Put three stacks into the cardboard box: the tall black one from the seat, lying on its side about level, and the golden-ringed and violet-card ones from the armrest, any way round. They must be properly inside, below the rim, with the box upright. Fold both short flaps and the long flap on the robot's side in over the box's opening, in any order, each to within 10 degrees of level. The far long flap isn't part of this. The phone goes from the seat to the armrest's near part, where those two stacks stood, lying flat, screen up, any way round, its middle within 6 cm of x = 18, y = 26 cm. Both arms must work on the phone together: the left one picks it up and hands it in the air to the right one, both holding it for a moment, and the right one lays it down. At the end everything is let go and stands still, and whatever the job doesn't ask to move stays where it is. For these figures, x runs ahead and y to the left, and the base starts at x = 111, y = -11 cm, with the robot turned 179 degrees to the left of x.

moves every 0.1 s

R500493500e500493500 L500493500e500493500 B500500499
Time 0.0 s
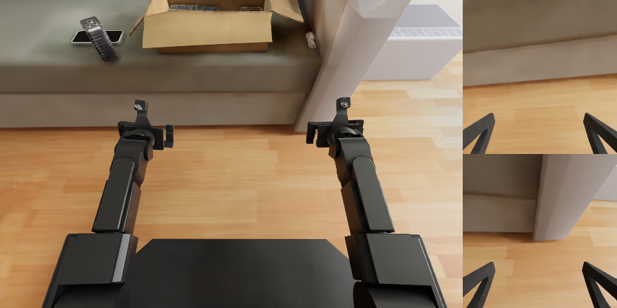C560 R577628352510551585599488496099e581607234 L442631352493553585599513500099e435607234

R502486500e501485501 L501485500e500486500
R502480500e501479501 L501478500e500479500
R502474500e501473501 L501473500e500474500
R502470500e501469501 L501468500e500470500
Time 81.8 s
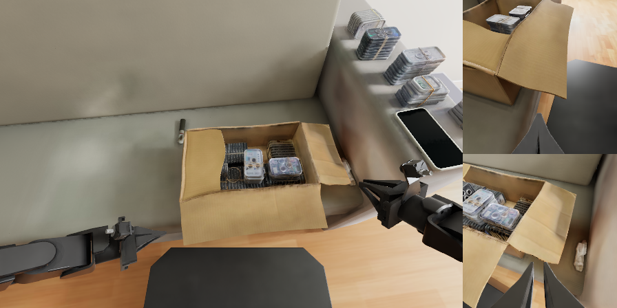C560 R580616296465556575591499542005e646538235 L462635272584545530533500406000e375553245

R496525489504505502489e494531492
R496533486502506502500
R497521491501503501500
R500518493502503500500
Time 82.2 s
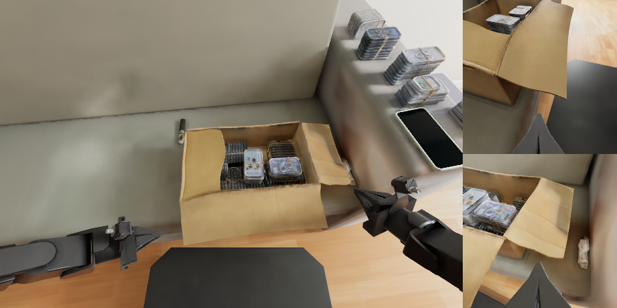C560 R579624295470550581594500535000e643548232 L462635272584545530533500406000e375553245

R500518494503503500500
R497519493501502501500
R499515494501502501500
R500513494501502500500
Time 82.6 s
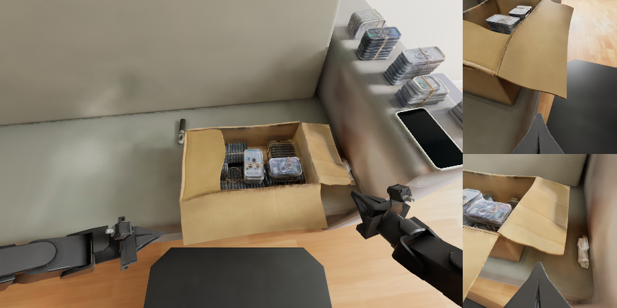C560 R579628294472545585595500531000e642553231 L462635272584545530533500406000e375553245

R499513495500502500500
R498512495501502501500
R499511496501502501500
R500512494
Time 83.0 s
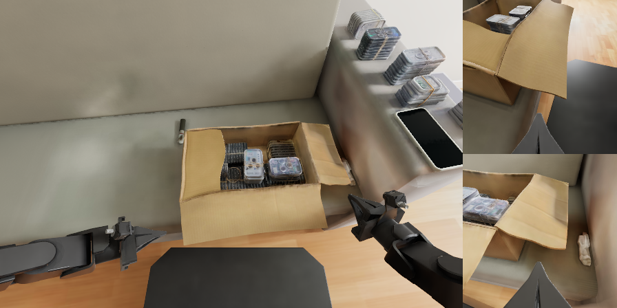C560 R579632294474543587596500529000e640557230 L462635272584545530533500406000e375553245

R500508495
R500505496
R498504496
R498503496
R498503496
R498503496
R498503496
R498503496
R498503496
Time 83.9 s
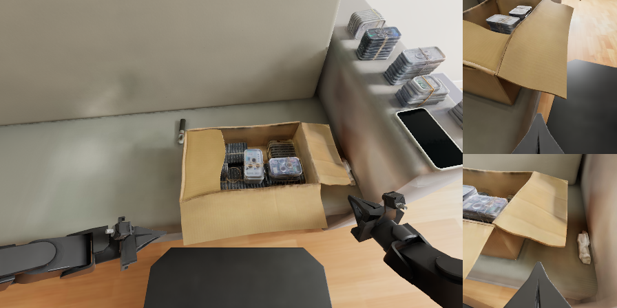C560 R579633293475543587596500528000e640558230 L462635272584545530533500406000e375553245

R499502497
hold
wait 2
R499515502
R499530505
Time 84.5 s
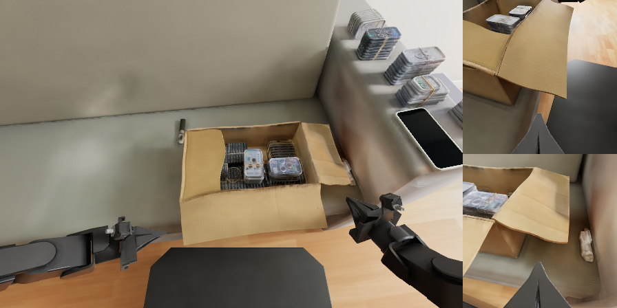C560 R578637293474544586596501528000e639560230 L462635272584545530533500406000e375553245

R499530507
R501523513
R500519520
R499511528
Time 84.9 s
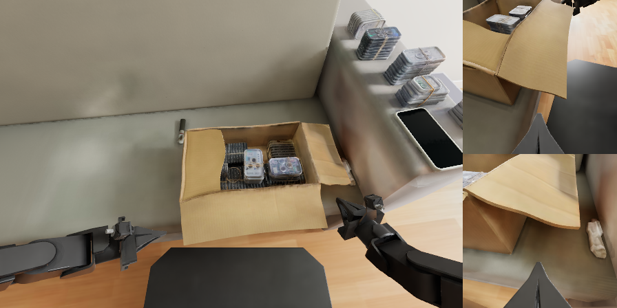C560 R578647297475545586596501528000e634568232 L462635272584545530533500406000e375553245

R497503530
R499490528503500499500
R499484524503500499500
R499473514
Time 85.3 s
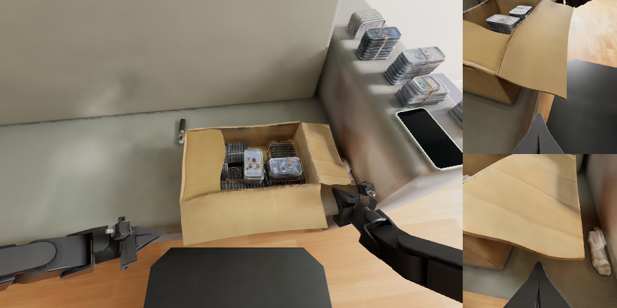C560 R577647305476546586596500527000e633568235 L462635272584545530533500406000e375553245

R500459509
R496449506503497502500e516474494
R494449506503496502500e515474494
R486450504502494501500
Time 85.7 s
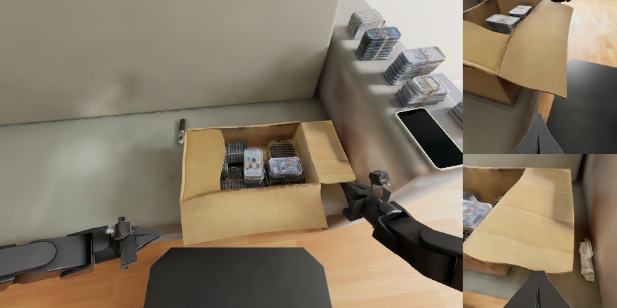C560 R578634305475548584596500529000e638561234 L462635272584545530533500406000e375553245

R480450503500490500500
R472450505499488500500
R466452506498486500500
R459459506497485500500
